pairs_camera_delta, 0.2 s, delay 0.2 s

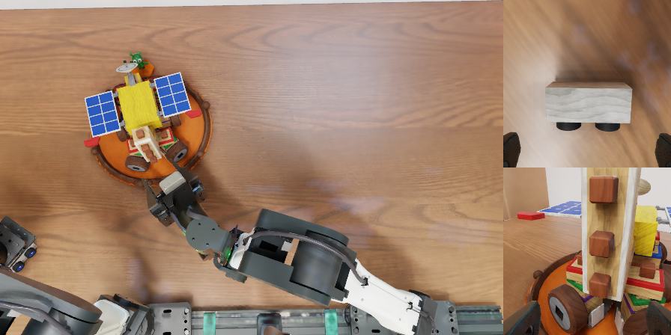R -182 13 835, -60 -76 26, 80 -57 18, 64. L -470 169 806, -21 18 96, 57 -78 27, 82. Camera 887, 0 -32 -95

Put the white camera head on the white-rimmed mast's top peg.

R: position x=+0 y=+0 z=+0 rotation rx=+0.0 ry=+0.1 rz=-0.1 grip=-1 | L: position x=-7 y=+8 z=+36 rotation rx=-0.3 ry=+0.6 rz=+0.4 grip=+1
